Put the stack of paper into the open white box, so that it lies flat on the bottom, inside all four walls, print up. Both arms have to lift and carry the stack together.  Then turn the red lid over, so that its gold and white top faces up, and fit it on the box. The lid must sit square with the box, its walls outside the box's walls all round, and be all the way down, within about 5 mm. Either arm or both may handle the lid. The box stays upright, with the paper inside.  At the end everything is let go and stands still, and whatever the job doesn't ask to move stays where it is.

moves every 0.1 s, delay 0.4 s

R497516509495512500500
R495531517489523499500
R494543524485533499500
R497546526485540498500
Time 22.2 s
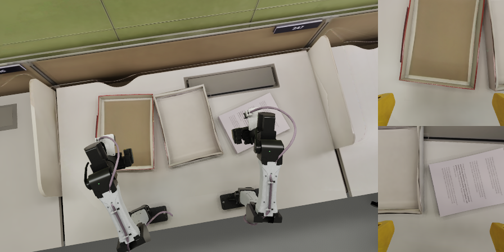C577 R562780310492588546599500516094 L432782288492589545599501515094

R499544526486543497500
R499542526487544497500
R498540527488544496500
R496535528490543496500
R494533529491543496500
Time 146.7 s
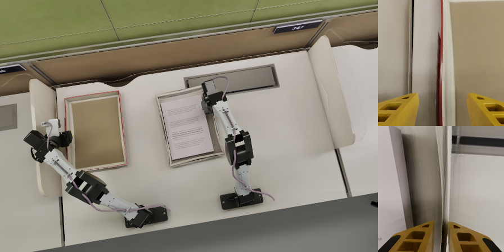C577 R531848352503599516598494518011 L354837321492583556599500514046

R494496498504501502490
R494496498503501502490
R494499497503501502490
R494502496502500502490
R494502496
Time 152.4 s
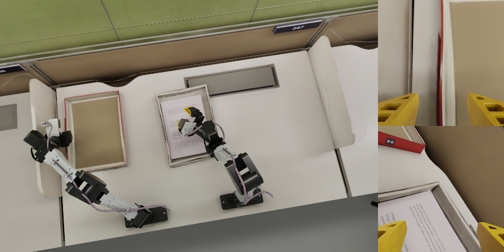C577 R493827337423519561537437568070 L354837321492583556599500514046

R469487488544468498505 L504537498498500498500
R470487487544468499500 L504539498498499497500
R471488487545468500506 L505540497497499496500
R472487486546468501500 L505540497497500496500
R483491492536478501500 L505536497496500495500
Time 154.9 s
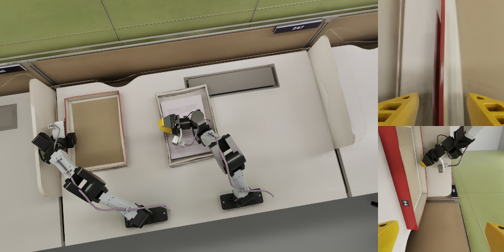C577 R470823326401498490501400506085 L353851322490581558599503513045

L502509497
L502508497
L502508497
L502508497
L502508497
L502508497
L502507497
L501505497
L501504497
L501503498
L501503498
L501503498
L501503498
L501503498
L501503498
L500502498
L500502498
L500501498
hold
L500501499500499500460
L500501499500499500460
L500501499500499500479
hold
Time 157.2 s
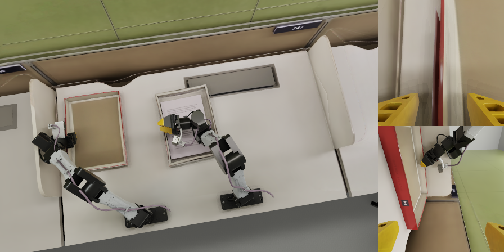C577 R470823326401498490501400506085 L353851322490581558599503513034

L500501498
L500502498
L501503498
R500500499 L501498498
R500500497 L502492499
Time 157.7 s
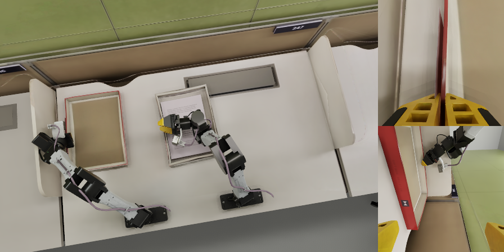C577 R470823326401498490501400506085 L353851322490581558599502515002

R500500495 L503479498
R499500494 L504465498
R499499496 L503465499
R499499496 L500453502501501504499
R498498495 L498438504502501505499
R498498495 L496438506503501507499
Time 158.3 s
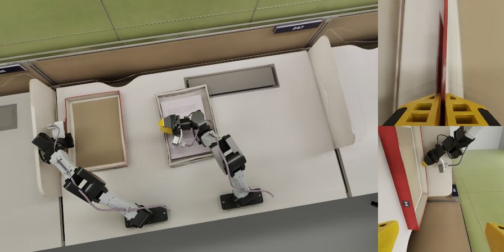C577 R471823325400499491501400507085 L355851321493582556599499514002

R498498495 L493426510506504511499
R498498495 L489427514507504513499
R497499496 L486429517509504515499
R497498496 L483431521510503517499
R497498497 L484431521511503517499
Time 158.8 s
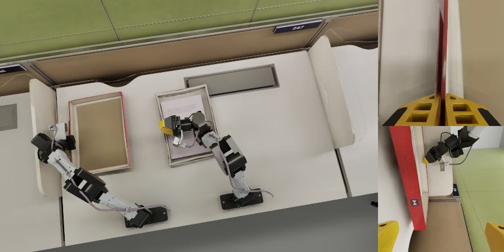C577 R471823325400499491501400507085 L359850317502586550598489515002

R497498496 L484431521511502517499
R497498497 L485432521511502516499
R497499497 L485433521511502516499
R497499497 L485433520511502516499
R497500496 L491422520511505514499
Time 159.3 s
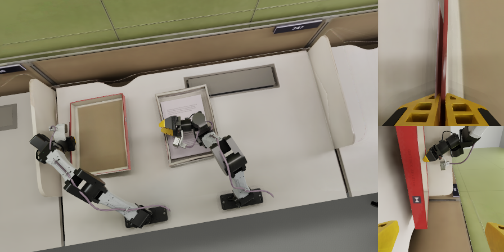C577 R471823324400498492501400506085 L360849316504587548599489513002

R498500497 L494427517510505512499
R500501498 L496437513510504510499
R501501497 L512443513509506507499
R501500496 L526440514508509505499
R500500497 L523440516509508506499
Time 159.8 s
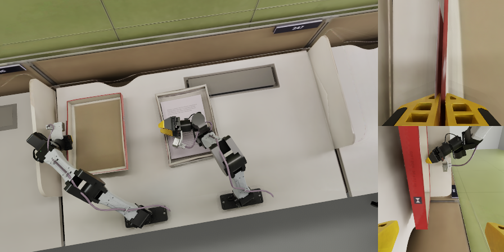C577 R471823323400498491501400506085 L356840318498587550599495511002

R500499497 L530441521510510508499
R500500496 L538447521510511507499
R500500496501500500500 L534456516508509505499
R500500496 L538464516508509504499
R500500496 L540470514507509503499
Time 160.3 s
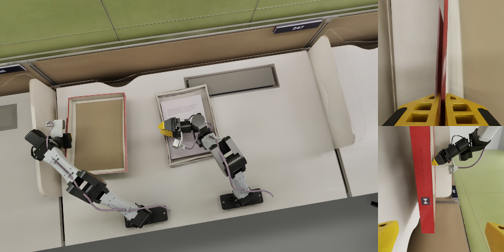C577 R471823322400498491501400506085 L362834320501586550600497504002

R500500497 L536472511507508502499
R500500497 L535469513508508503499
R500500497 L531468512508508503499
R500500497 L531468511508507503499
R500500497 L529469511508507503499
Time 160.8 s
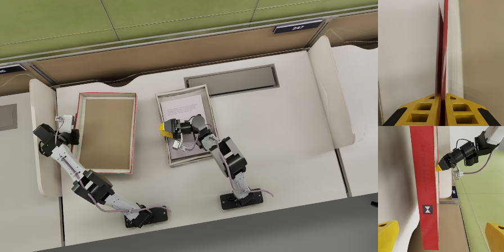C577 R471823321400498491501400506085 L374832323506586550600497494002

L522469509508505502499
R500501498 L519469508508505502499
L518470507508504502499
R500501498 L520470508508504503499
R500500498 L521469509508505503499
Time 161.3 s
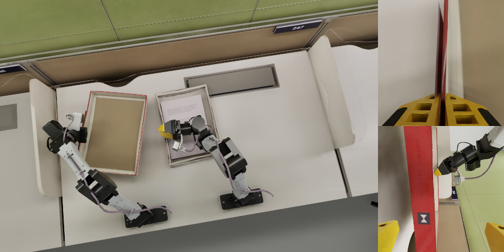C577 R471823320400498491501400506085 L382832325508586550599497488002

R500500498 L520469509508505502499
R500500498 L519470508508504502499
L517471506507504502499
L515471506507503502499
L513470506508503502499
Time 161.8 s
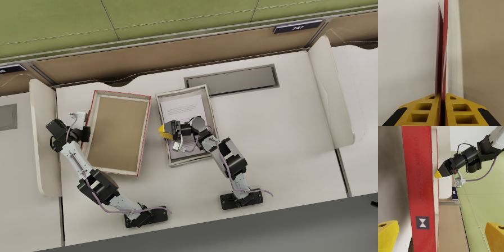C577 R471823319400498491501400506085 L385831326509586550599498485002

L512470505508503502499
L512470505508502502499
L511470505508502502499
L509472505507502502499
L506480504505501501499
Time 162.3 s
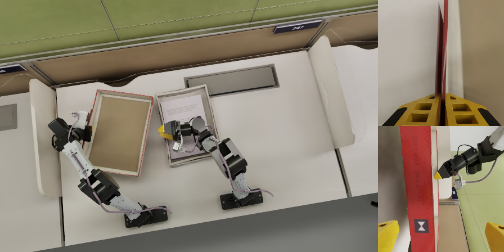C577 R471823319400498491501400506085 L386832326510586550599497484002

L503491502
hold
L500502499
hold
hold
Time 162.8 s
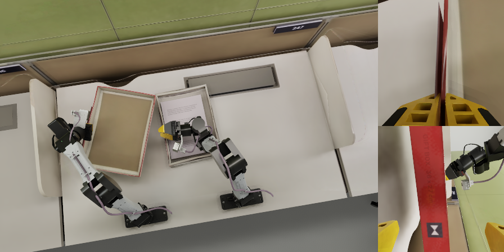C577 R471823319400498491501400505085 L389824328510582556598501482002

hold
R491506497504501501500
R482513493508502503500
R474515494506501501500
R473522499
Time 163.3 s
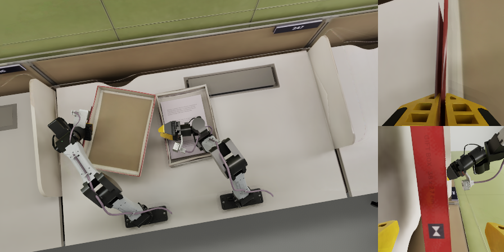C577 R471823319400498491501400505085 L389824328510582556598500482002

R478517506498502498500
R481510508
R483511508498503499500
R484512507498502498500
R485513506498502498500
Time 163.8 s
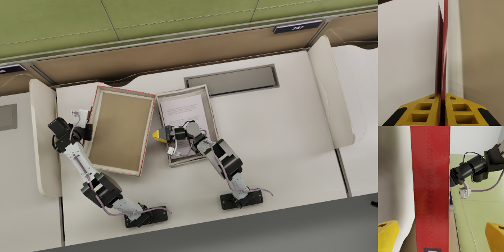C577 R462823315401496490505400496085 L389824328510582556598500482002

R489512507
R489513507498501498500
R489513507498501498500
R487513506498501498500
R489513505498500498500
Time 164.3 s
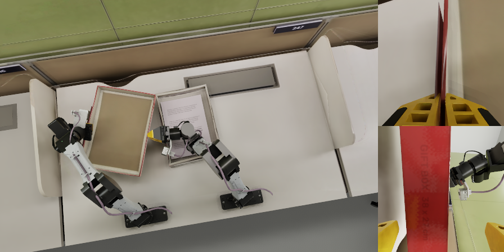C577 R458823315401495491505400495085 L389824328510582556598500482002

R492513505498500498500
R495513506498501498500
R496514506497501498500
R496514506497500498500
R496514505497500498500
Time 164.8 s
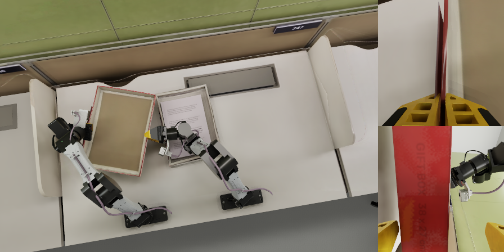C577 R455822315401495491505400495085 L389824328510582556598500482002

R497511503498500498500
R498505502
R499501502
hold
hold
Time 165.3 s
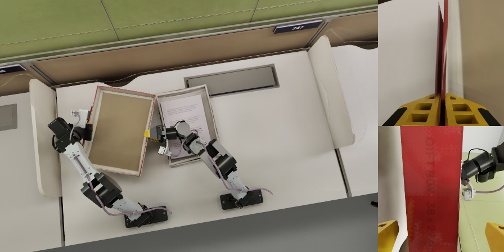C577 R454826316400497492503400497085 L389824328510583556598500482002

hold
hold
hold
R500500500500500500460
R500500500500500500460
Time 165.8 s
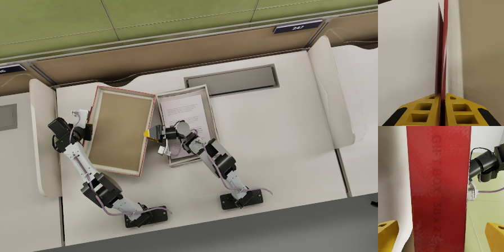C577 R454826316400497492503400497085 L389824328510583556598500482002

R500500500500500500460
R500499500500500500460
R500499500500500500460
R501499500500500500460
R501499500500500500460
R501499500500500500460
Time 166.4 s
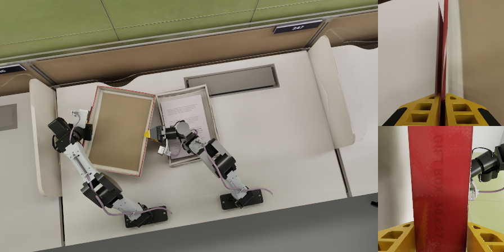C577 R454826316400497492503400497041 L389824328509583556598500483002

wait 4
L500500500500501500524
L500500500500501500524
L500500500500500500515
R500498500
R500498500
hold
R500498500 L499499500500500501515
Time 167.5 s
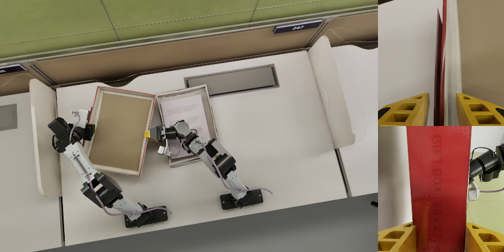C577 R454827316400498492502400498041 L389824328510582556598500482025

L499498499500500501515
L500486499500500501507
L500475498
L492459501
L484447506504500504500
L464452496503490504500
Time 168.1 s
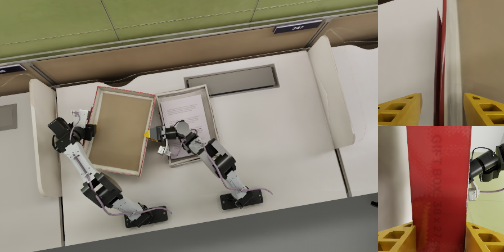C577 R454826316400498492503400498041 L390824327511583555598498482039

L447467484501479503500
L446485461498470499500
L455492446495465497500
L479492435495464497500
L495482431497463500500
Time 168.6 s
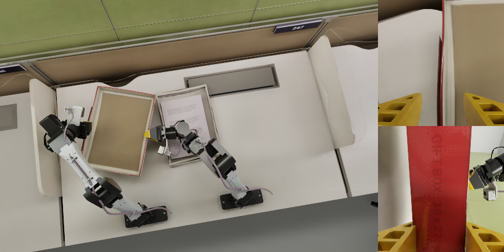C577 R454826316400497492503400497041 L383803324504581558600501492039

L505479428498463501500
L505483426498462501500
L503490425497461500500
L502494425496460499500
R503473501497500500490 L503494426496460499500
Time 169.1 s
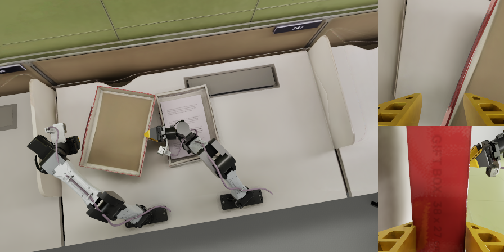C577 R454826316400497492503400497041 L379799301485584552595498530039

R505447501495500500490 L505495424496460498500
R509423502491500501490 L506494423496461498500
R513408504490501503490 L506494423496461498500
R518413508483501502490 L507494424496462499500
R522421511477501501490 L508494424495462499500
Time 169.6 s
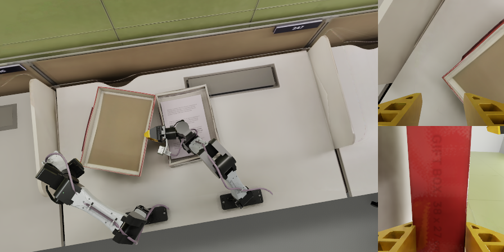C577 R454825316400501492498400504041 L384793272464585538571499570039

R526430511470501500490 L504498448496473499500
R528433510465501499490 L498502471496485499500
R532437509460501499490 L496505488497493498500
R534439509457501499490 L496507491497495498500
R538446509453502499490 L495506492497495498500
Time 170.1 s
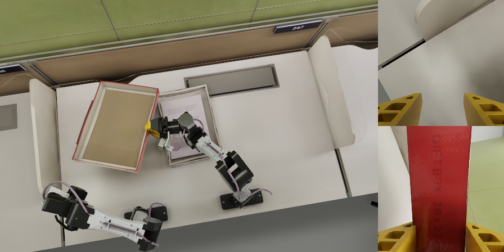C577 R461797319400502495497404528041 L389788244452586516532500595039

R540452508450502499490 L495506493497496498500
R541461508447502500490 L496506494497497498500
R542466508446502500490 L497505496498498499500
R543474507444502499490 L499503498
R544478506444503499490 L499502499
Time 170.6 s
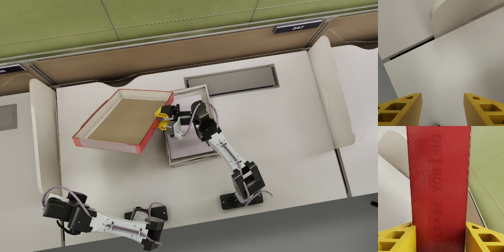C577 R476779324400506502498441581041 L389788242452587513528501596039

R544483506445503500490
R544486505446504501490
R543493505446504502490
R541498505447504502490
R540506506449504503490
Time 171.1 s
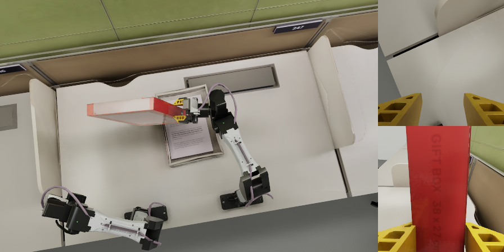C577 R492775329401512506507505600041 L388789241453587511526502596039

R538514508451504503490
R536525511454504504490
R533530512458504504490
R531532512465504505490
R529533512471504506490
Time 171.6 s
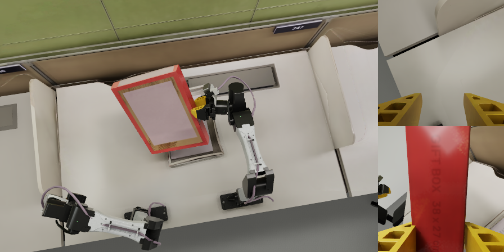C577 R512779333402520508521575563041 L388789241453587511526502596039

R526536511478504506490
R523538511482503506490
R519540509487503507490
R516544509490502507490
R513548505493502506490
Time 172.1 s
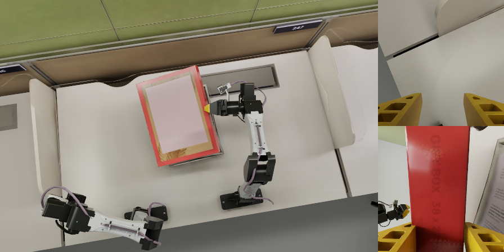C577 R524796337404526506527595516041 L388789241453587511526502596039

R509554502495501506490
R505536499496501506490
R503517498497501506490
R501501499499501506490
R501497500499501507490
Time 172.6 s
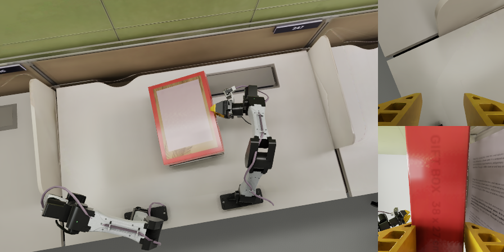C577 R530816340404527506527596502041 L388789241452587511526502596039

R501497499498501507490
R501497499498501507490
R501498499498501506490
R500499499497501505490
R500499499498501504490
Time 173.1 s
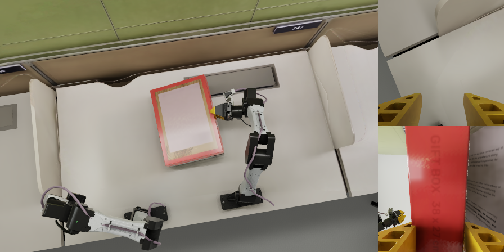C577 R531821340404527506527596502041 L388789241452587511526502596039

hold
hold
hold
hold
hold
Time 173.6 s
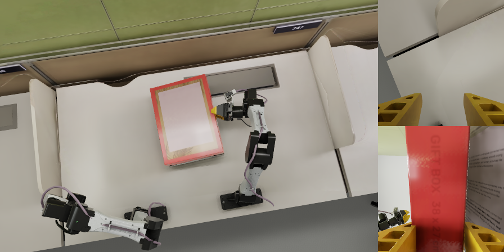C577 R531820340403521506521598501041 L388789241452587511526502596039

hold
R500504499499500499490
R500508499500500498490
R500510498
R500511498500499497490
R500509498500499497490
R500510499501499497490
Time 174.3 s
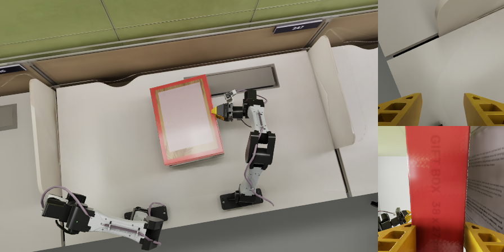C577 R531821339402521507521598500041 L388789241452587511526502596039

R500510499503499496490
R500510498502499496490
R500508499502499497490
R500505500502499497490
R500504500502499497490
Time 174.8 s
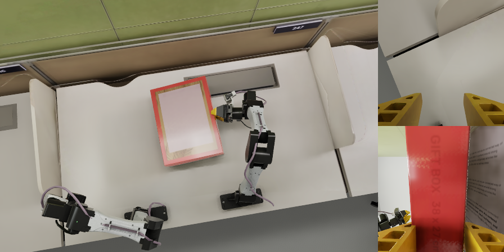C577 R531824339402521506521598499041 L388789241452587511526502596039

R500503500502499497490
R500503500502499498490
R500502500502499498490
hold
hold
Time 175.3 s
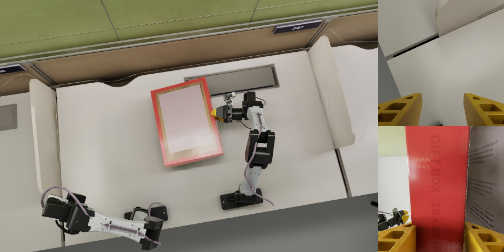C577 R531825339403523506523597499041 L388789241452587511526502596039

hold
R499499501
R499498501
R499498501
R499498501
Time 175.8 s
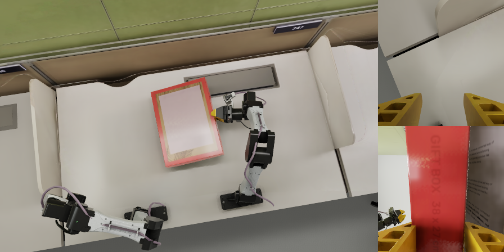C577 R531826338403524506524597501041 L388789241452587511526502596039

R499502503
R499505504501500501490
R500509503
R500511502
R503510502
R505509501
R507508502
R508505504503500501490
R508502504504500501490
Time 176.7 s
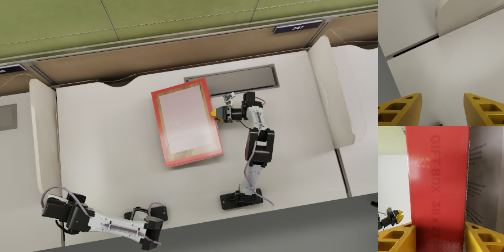C577 R531830339403524505524597501041 L388789241452587511526502596039

R506503504504500500490
R504504503504500500490
R504503503
R503504502
R503504502
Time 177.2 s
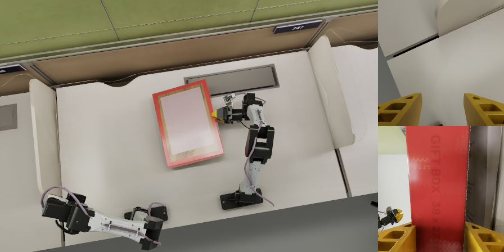C577 R533833339403524504524597501041 L388789241452587511526502596039

R503503502
R503502501
R503501502
R503501502
R503501502
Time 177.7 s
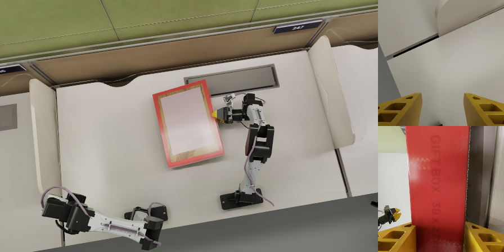C577 R533835339403524504524597502041 L388789241452587511526502596039

R503501501
R502500501
hold
hold
hold
R499497500500500500514
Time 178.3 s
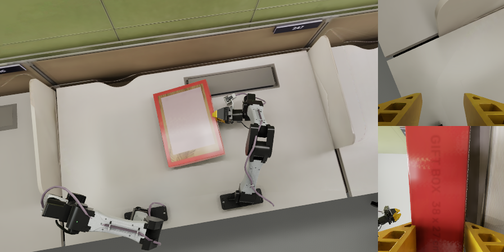C577 R534835340403524505524597502041 L388789241452587511526502596039

R499494500500500500514
R502494500499501500512
R506495499
R508496499
R510497500
R510500500
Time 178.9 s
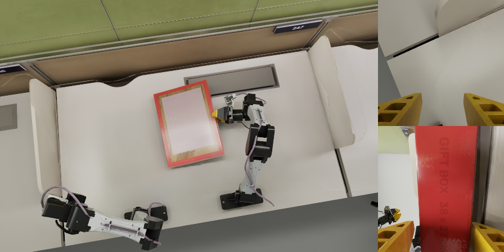C577 R534835340403523505523597502054 L388789241452587511526502596039

R510502499
R511503499503498499500
R511503498503498498500
R508505499505498498500
R507504497503498497500
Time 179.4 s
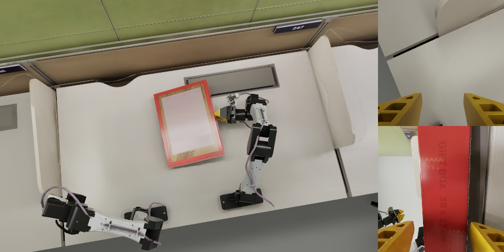C577 R537833340403522506522598500054 L388789241452587511526502596039

R507503496501498497500
R508503496501498497500
R509504496501498497500
R508504496501497497500
R505505495500497497500
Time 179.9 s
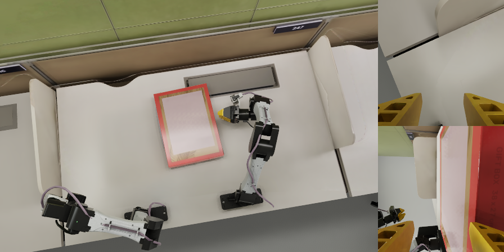C577 R541831340402520508521598502054 L388789241452587511526502596039

R503507495501497496500
R501507495500497496500
R501507494499497496500
R501507494499497496500
R501507494499497496500
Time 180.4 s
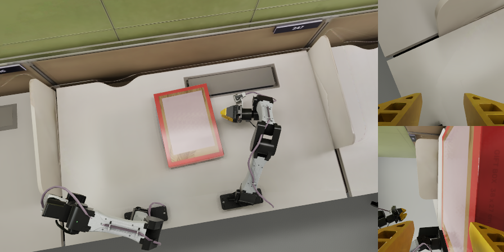C577 R543831341402520509520598503054 L388789241452587511526502596039

R500506495499497497500
R500504496499498498500
R500503498
hold
hold
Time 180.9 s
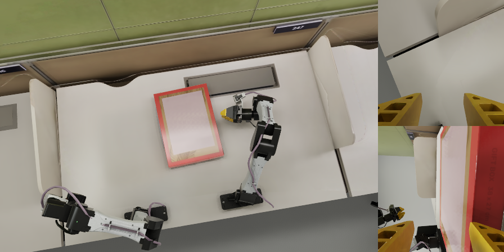C577 R544832340403522507523597503054 L388789241452587511526502596039

hold
hold
hold
hold
R507486498500505500500
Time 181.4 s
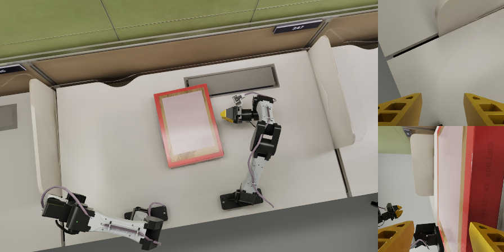C577 R544833339403523505523597503054 L388789241452587511526502596039

R514474496500510500500
R519461493499515501516
R520448493499517501516
R518444492497517503522
R516448490493517505515
R516452489492517506517
R516453487491517506511
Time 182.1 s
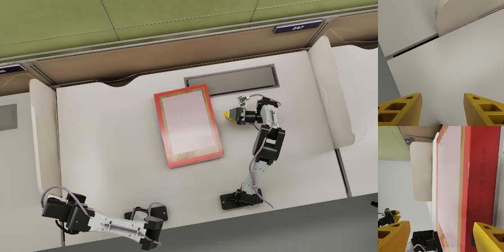C577 R550827338405526518527596505069 L388789241452587511526502596039

R509465489491511506505
R502479491492506506500
R497492493494502506500
R497495494496501504500
R497494495498501503500
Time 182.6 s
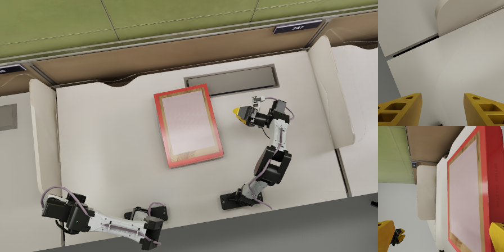C577 R557809336411526538528596500093 L388789241452587511526502596039

R497494495499501503500
R498493495
R498492497
R499494499
R500498499
